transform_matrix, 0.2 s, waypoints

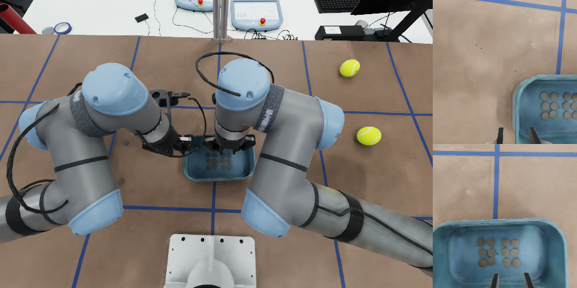R 378 -44 125, 0 0 -100, 4 -100 0, 35. L 371 110 124, 1 -10 -99, 7 -99 10, 35. Camera 199 -14 647, 36 1 -93, 3 -100 0
right matrix: 0.999 0.042 0.000 0.378 0.042 -0.999 -0.004 -0.044 -0.001 0.004 -1.000 0.125; gripper: 0.035
left matrix: 0.998 0.068 0.011 0.371 0.069 -0.992 -0.104 0.110 0.003 0.105 -0.994 0.124; gripper: 0.035

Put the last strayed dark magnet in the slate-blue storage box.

right matrix: 0.999 0.041 0.000 0.377 0.041 -0.999 -0.006 -0.087 -0.001 0.006 -1.000 0.187
left matrix: 0.998 0.068 0.011 0.372 0.068 -0.992 -0.106 0.153 0.004 0.106 -0.994 0.186
